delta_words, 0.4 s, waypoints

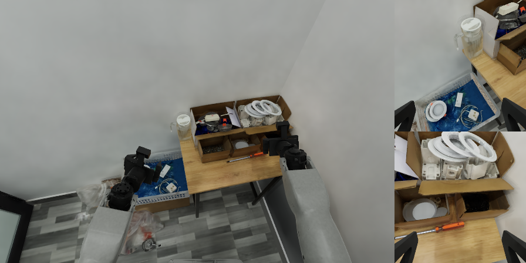R 343 718 445, 8 62 78, 99 -15 1, 89. L -188 696 339, 17 52 84, 94 16 -29, 89. Base. Camera 998, 0 83 56, 100 0 0

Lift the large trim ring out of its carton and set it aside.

R right 0 L away 1 tipaway 0 B518508492
